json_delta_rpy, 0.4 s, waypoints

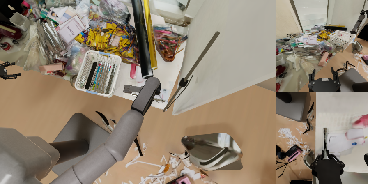R 570 -274 17, 2 2 -100, 93 36 2, 14. L 266 424 150, 75 -33 -57, -39 -92 1, 70. Camera 358 -348 1064, 19 13 -97, 55 -83 -1

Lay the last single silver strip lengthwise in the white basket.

{"right": {"position": {"x": -9.7, "y": 74.4, "z": 116.7}, "rotation": {"roll": 10.9, "pitch": 4.3, "yaw": -24.1}, "grip": 0.00}}
